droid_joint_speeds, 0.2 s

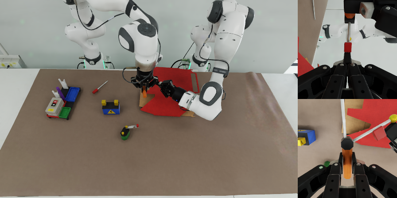R joints 19 9 20 -101 -4 110 -143, 477 -35 192, 0 -1 -100, -6 100 -1, 18. L joints -6 27 -14 -107 -68 78 44, 422 36 186, -61 -79 -1, 1 -2 100, 1. Camera 1059 -56 891, -60 5 -80, 3 100 4

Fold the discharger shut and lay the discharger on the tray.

[0.00, -0.01, -0.02, -0.02, 0.01, 0.00, 0.34, 0.99, 0.00, -0.01, 0.00, -0.01, 0.00, 0.00, 0.00, 0.99]
